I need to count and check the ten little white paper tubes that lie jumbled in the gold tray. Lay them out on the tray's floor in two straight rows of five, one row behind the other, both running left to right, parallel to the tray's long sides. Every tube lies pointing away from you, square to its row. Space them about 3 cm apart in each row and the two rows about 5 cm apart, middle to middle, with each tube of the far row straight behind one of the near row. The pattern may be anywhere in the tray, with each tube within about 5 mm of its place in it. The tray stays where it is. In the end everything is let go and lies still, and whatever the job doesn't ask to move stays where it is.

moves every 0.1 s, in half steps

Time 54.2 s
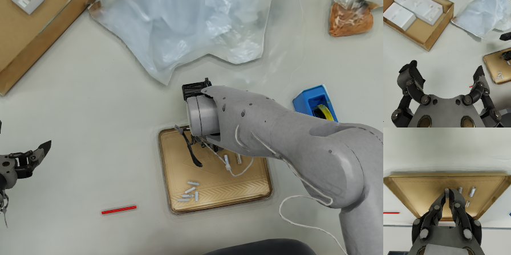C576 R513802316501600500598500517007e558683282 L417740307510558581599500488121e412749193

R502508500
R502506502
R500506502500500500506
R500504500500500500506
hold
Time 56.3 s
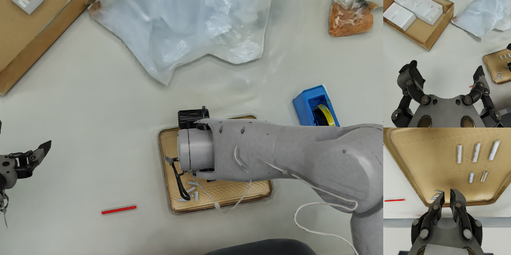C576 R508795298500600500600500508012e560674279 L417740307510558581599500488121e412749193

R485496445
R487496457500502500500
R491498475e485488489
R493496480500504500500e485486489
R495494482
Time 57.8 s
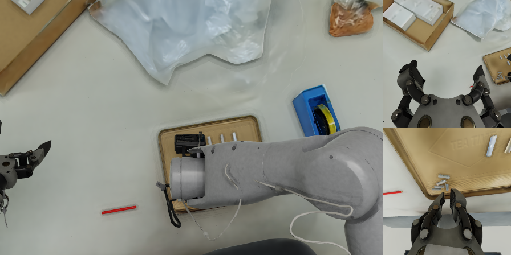C576 R505796284501600499600500502012e556674278 L417740307510558581599500488121e412749193

hold
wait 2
R498518504
R500536504502496500500
R502534498
R502522496
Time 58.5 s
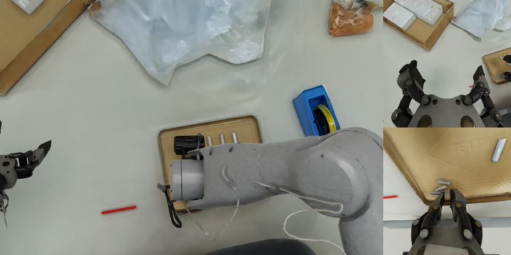C576 R505802284500600500600500504012e555677279 L417740307510558581599500488121e412749193

R500512500
R500508500
R498504500500500500494
R500500500500500500494
hold
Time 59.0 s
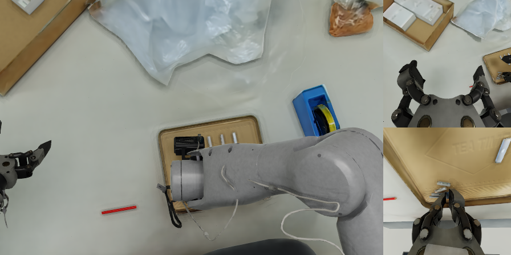C576 R505803284500600500600500504006e555678279 L417740307510558581599500488121e412749193

hold
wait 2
R500490500
R500482500500500500506
R498468498
R500458498
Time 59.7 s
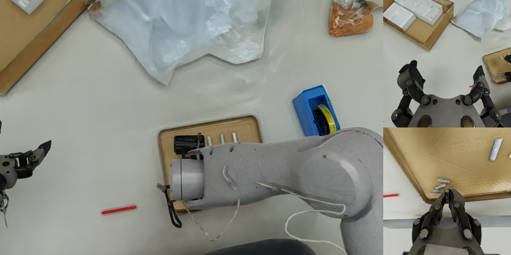C576 R505799284501600500600499504006e556675278 L417740307510558581599500488121e412749193

R498472500
R498490502
hold
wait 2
R513496521498496500500
R523494544498490500500
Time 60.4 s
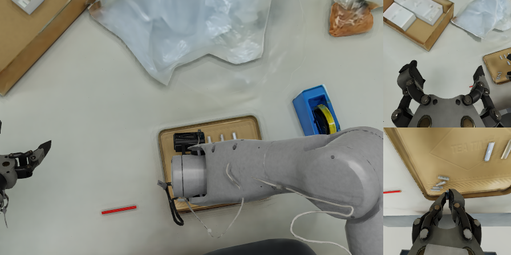C576 R505796285501600499600500506006e557673278 L417740307510558581599500488121e412749193

R532496566502492500500
R532498566502494500500
R530500560502494500500
R523500548
R518508533500496500500
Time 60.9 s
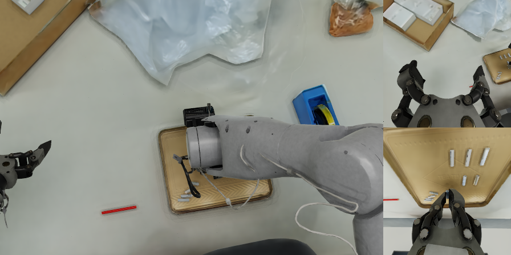C576 R513796300500600500599500514006e561673279 L417740307510558581599500488121e412749193

R512516527
R513520521500496500500
R509516517
R509512511498496500500
R506508506
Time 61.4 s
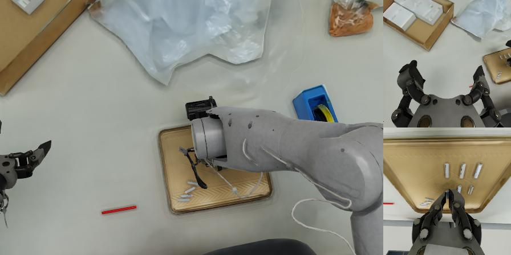C576 R515799305500600500598500518006e561676280 L417740307510558581599500488121e412749193

R502510502
R500512500
R500514500
R500514500
R500510500
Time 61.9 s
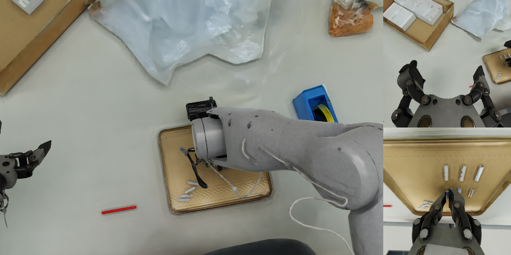C576 R515801305500600499598500518006e561678281 L417740307510558581599500488121e412749193

R500508500
R500506502
R500506500500500500514
R500504500500500500507
hold
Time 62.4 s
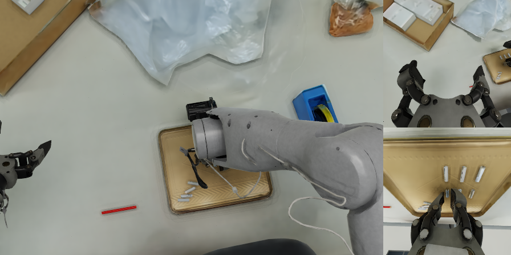C576 R515802305500600499598500518014e560678281 L417740307510558581599500488121e412749193

hold
hold
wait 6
R500486500
R500472500
R496468496500486500500
